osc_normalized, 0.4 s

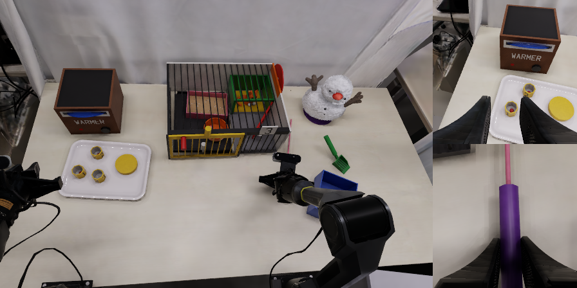R 336 -329 35, 45 -34 -83, -23 -94 26, 18. L 252 339 287, 81 15 -57, 17 -99 -2, 25. Camera 3 3 867, 48 -11 -87, -3 -99 10

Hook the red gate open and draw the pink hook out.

[0.000, -0.006, 0.002, -0.007, -0.001, -0.003, -0.12, 0.000, 0.000, -0.003, 0.000, 0.000, 0.000, 0.48]
